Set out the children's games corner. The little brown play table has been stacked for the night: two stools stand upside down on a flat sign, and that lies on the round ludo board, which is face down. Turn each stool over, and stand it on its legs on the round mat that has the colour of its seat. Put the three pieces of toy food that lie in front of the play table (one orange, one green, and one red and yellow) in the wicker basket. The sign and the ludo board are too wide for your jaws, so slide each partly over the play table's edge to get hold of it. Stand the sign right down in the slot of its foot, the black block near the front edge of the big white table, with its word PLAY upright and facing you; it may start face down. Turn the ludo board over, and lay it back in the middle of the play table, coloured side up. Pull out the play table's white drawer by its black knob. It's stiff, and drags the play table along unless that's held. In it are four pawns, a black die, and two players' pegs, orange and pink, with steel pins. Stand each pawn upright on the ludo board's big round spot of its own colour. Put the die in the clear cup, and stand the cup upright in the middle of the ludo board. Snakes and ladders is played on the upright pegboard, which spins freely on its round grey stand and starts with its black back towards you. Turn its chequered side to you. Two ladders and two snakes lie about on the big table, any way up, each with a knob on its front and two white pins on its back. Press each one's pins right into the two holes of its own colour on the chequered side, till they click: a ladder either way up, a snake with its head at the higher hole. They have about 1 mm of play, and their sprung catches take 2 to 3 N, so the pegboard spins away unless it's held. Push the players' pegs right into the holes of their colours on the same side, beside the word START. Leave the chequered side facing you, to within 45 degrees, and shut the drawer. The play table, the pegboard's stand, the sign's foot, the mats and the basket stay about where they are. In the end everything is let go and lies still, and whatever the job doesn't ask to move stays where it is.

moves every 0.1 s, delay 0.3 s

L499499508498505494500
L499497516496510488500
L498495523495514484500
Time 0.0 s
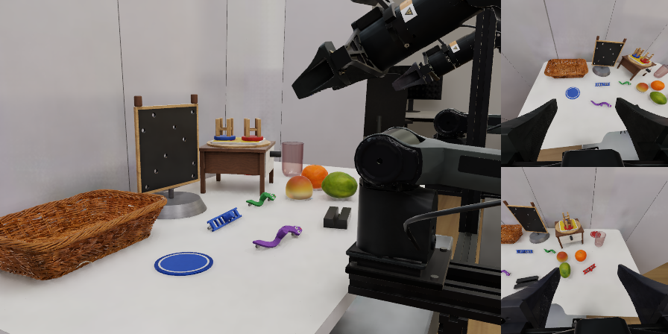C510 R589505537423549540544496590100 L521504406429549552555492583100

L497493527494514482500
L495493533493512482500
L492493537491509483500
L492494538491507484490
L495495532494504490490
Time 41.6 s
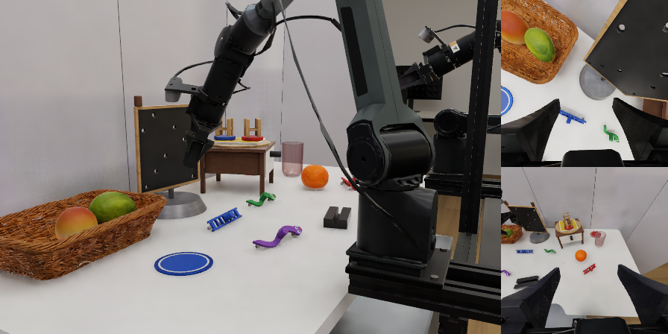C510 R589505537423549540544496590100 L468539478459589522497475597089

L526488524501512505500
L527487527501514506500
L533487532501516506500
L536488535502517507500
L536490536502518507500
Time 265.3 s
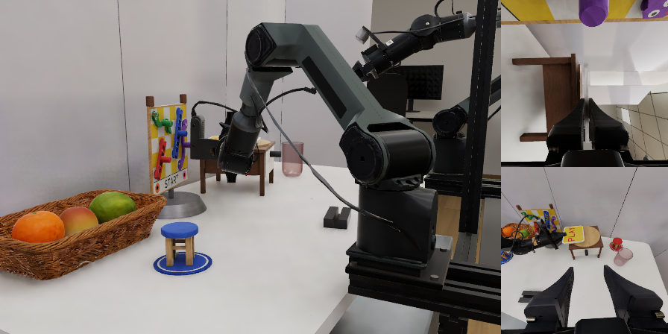C510 R554505541418553519522500597051 L485539530490499599501400500005

L499485500495500499495
L500479499493500499495
L502473499493501499495
L503482498495501499495
L503492498497501499495
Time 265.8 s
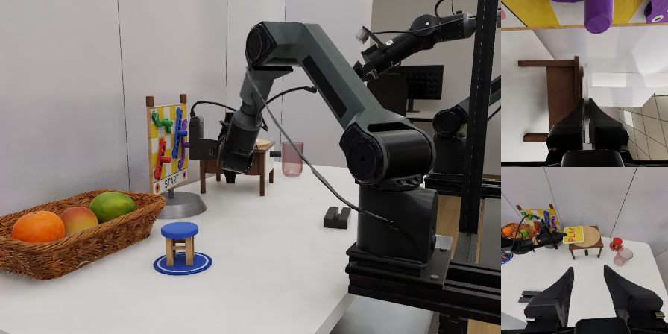C510 R554505541418553519522500597051 L484539530488503599501400503005

L503498498
L503500498
L503499498
L503499498
L502498499
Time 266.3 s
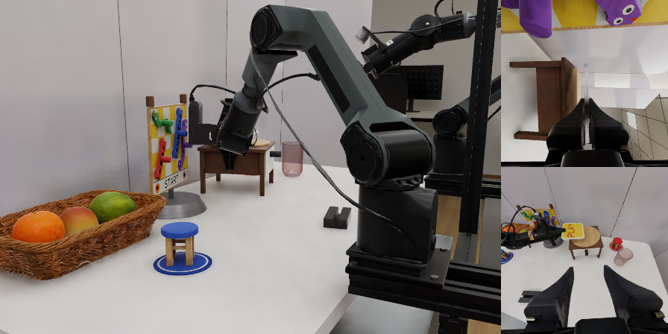C510 R554505541418553519522500597051 L484533531488507599500400507005

L501498499
hold
hold
hold
hold
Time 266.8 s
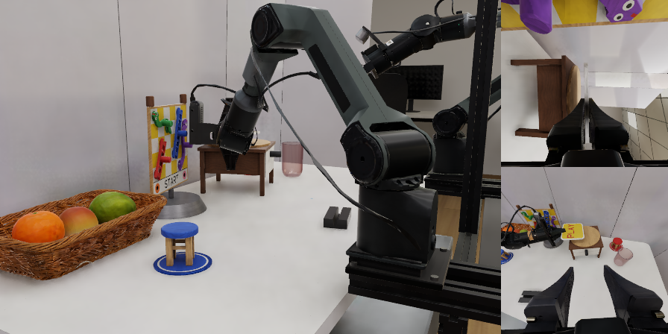C510 R554505541418553519522500597051 L485533530489508599500400508005

L504492497496498507495
L509484494492497514495
L513478492490497520495
L514476491489497522495
L514478489489497522495
L514481488488497522495
L516483487487498522495
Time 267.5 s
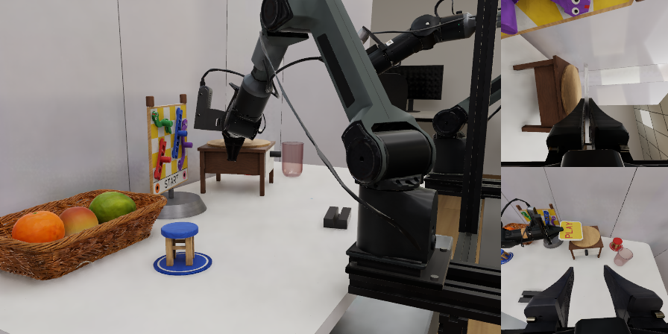C510 R554505541418553519522500597051 L488528528486515598515402517005

L517483487487499522495
L518485485486501521495
L519487484486502520495
L520491483485503519495
L521494483485504519495
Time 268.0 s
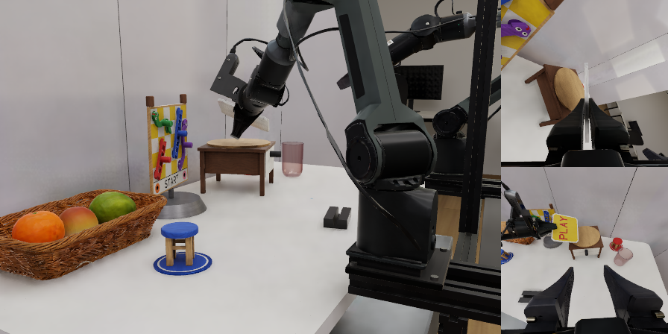C510 R554505541418553519522500597051 L495518523479525595544416532005

L522497482484506518495
L523500482484507517495
L524503481483509516495
L525506481483510516495
L521509483485508512495
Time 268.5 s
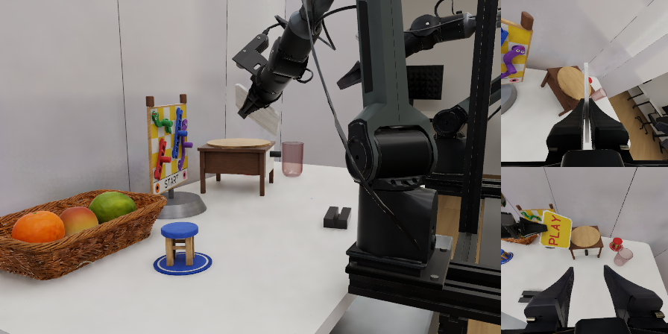C510 R554505541418553519522500597051 L503514516477536590565437542005

L516510485487508511495
L518511484486509511495
L521512483485511512495
L520511485486511511495
L517510487488510508495
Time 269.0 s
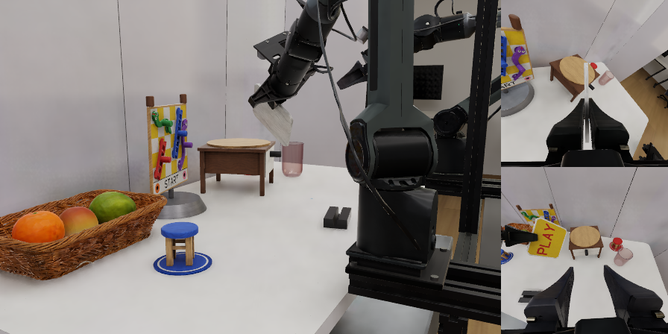C510 R554505541418553519522500597051 L512515508479551583581461544005

L518514485487511507495
L521517482485513508495
L524521479483515508495
L525522478482515508495
L525524478482516507495
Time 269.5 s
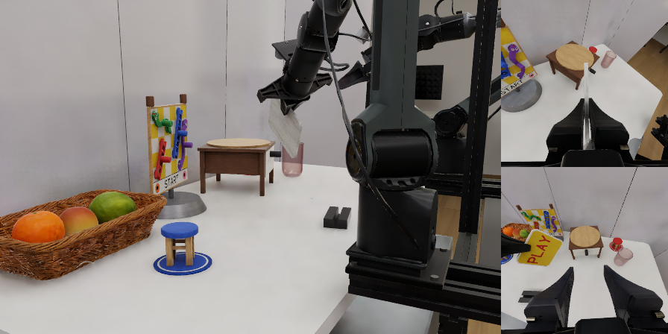C510 R554505541418553519522500597051 L519518502483563576591481536005

L525524478482517507495
L524525477482518506495
L525525477482518504495
L525526477482518503495
L525526477482518502495
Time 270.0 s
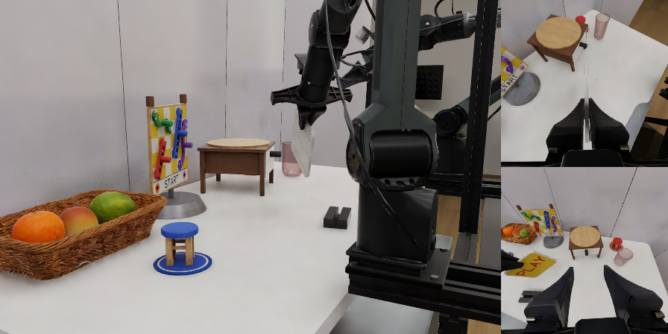C510 R554505541418553519522500597051 L528526493490578562599499517005

L518520484487512501495
L516520486488511500495
L515520487488511499495
L516520487488512499495
L513516491491509499495
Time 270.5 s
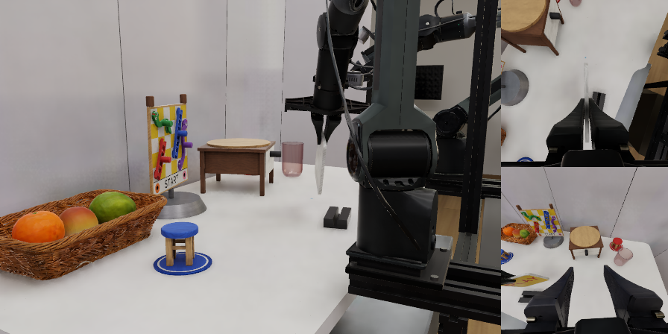C510 R554505541418553519522500597051 L536533484498589546600505493005

L511513493493507499495
L510511494493506499495
L510511494493506499495
L510511494493506498495
L510511495493505498495
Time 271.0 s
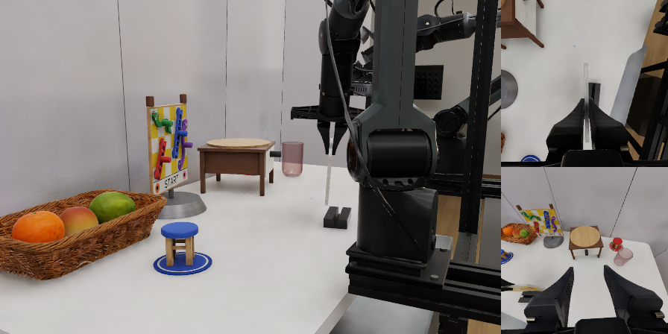C510 R554505541418553519522500597051 L540538480503593536598505481005

L510511495494505498495
L510511495494505499495
L508509496495504499495
L506507497496502499495
L504506498497501499495
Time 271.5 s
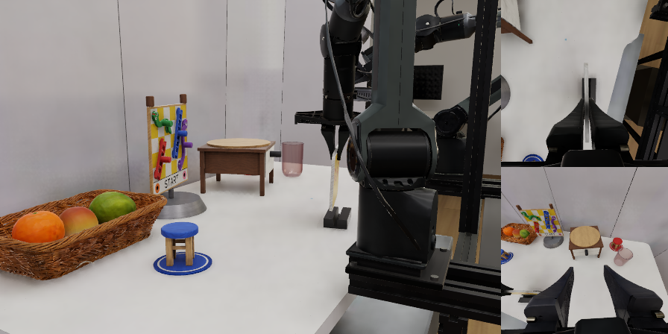C510 R554505541418553519522500597051 L542540478505595530596503474005

L504505499497501498495
L504505499497501498495
L504505499497501499495
L502504500
L502502500
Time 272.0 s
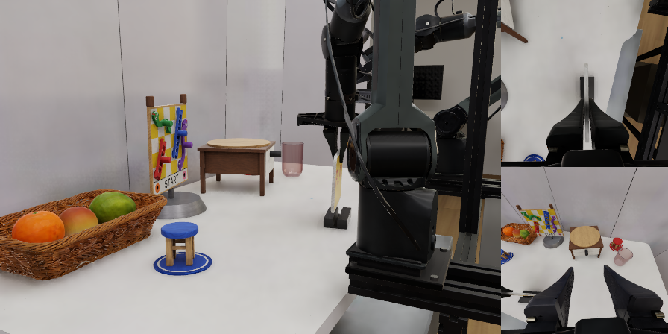C510 R554505541418553519522500597051 L543541477506596528596502471005

hold
hold
hold
hold
hold
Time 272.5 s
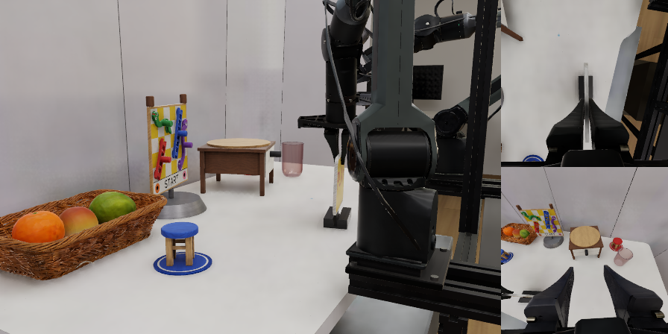C510 R554505541418553519522500597051 L544542477507596525596501470005

L500502501500499499495
L500504502
L500505502500498499495
L499505503
L498503503
L499502503
L498501503
L498501502
L498501502
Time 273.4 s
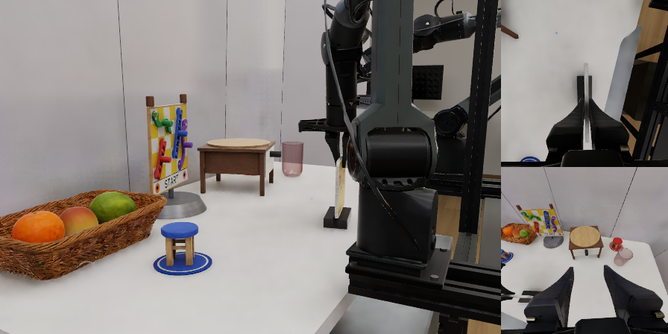C510 R554505541418553519522500597051 L545544477508597524596500471005

L498500502
hold
hold
hold
hold
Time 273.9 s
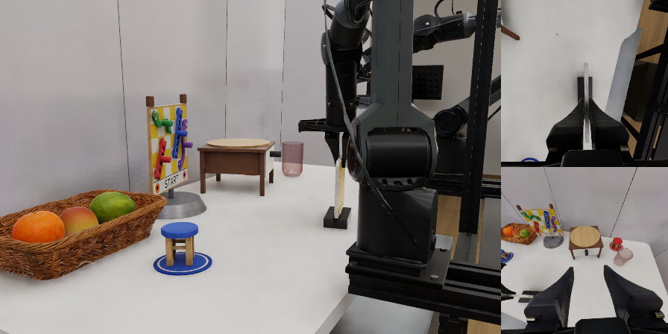C510 R554505541418553519522500597051 L545544477508596525596500471005

hold
L498501499
L497500498500499500495
L497500499
L497500499
L498498500
L499498500
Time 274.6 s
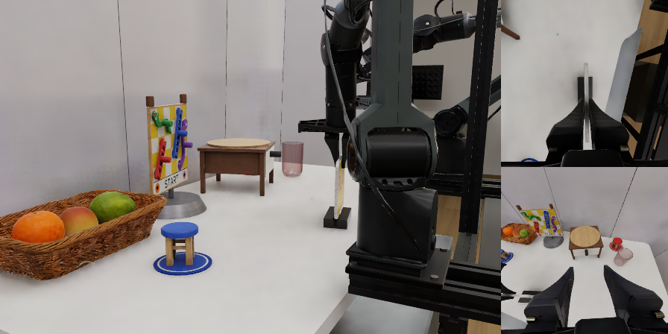C510 R554505541418553519522500597051 L544544477508596525596500472005

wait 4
L500500501
L501502501
L501504501
L501506501
L501508501
L501510501
L501509500
L501506500
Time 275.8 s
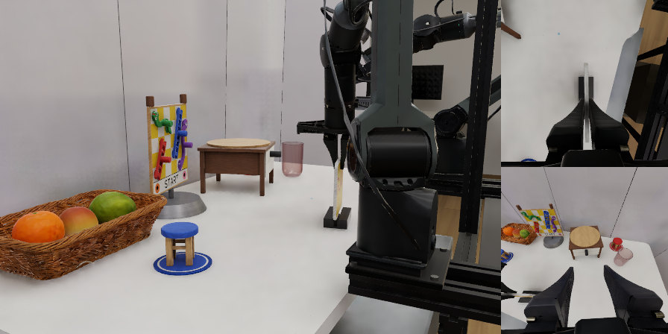C510 R554505541418553519522500597051 L544545477507596526596500472005

L501504500
L501504500
L501504500
L501504500
L501503500
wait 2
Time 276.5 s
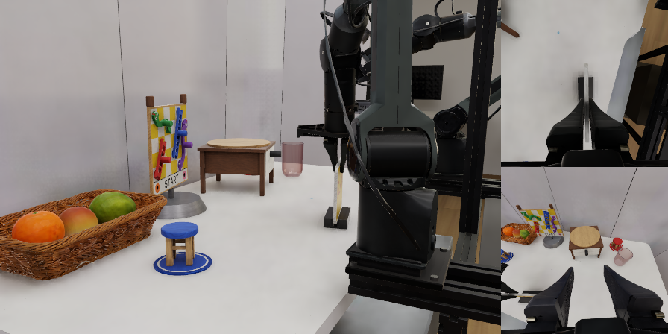C510 R554505541418553519522500597051 L544546477507596526596500473005

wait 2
L500502500
L500503500
L500505500
L500506500
L500504500
L500502499
